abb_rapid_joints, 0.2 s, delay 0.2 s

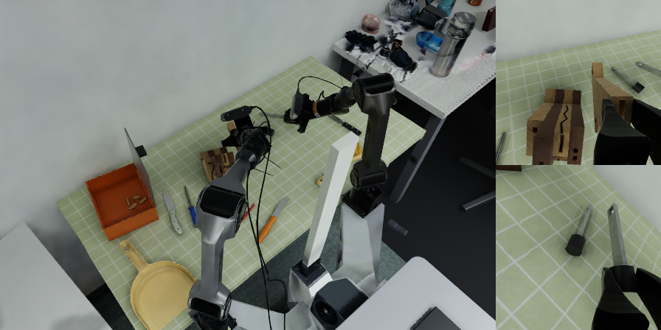R joints -25 103 -40 -79 -36 14, 389 -340 71, 71 29 -65, 61 -71 36, 28. L joints -60 108 -84 50 36 -74, 352 -85 196, 70 -30 -64, -33 -94 8, 22. Camera -321 443 1147, 47 -39 -79, -64 -77 0
T_ROB_R: MoveAbsJ [-25.1,103.3,-40.5,-78.9,-36.1,14.2], vmax, fine, tool0;
T_ROB_R: g_MoveTo 27.7;
T_ROB_L: MoveAbsJ [-60.2,107.8,-83.9,49.6,36.1,-73.7], vmax, fine, tool0;
T_ROB_L: g_MoveTo 21.8;

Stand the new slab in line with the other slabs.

T_ROB_R: g_MoveTo 16.4;
T_ROB_L: MoveAbsJ [-63.7,109.0,-79.0,50.7,37.0,-74.7], vmax, fine, tool0;
T_ROB_L: g_MoveTo 11.0;
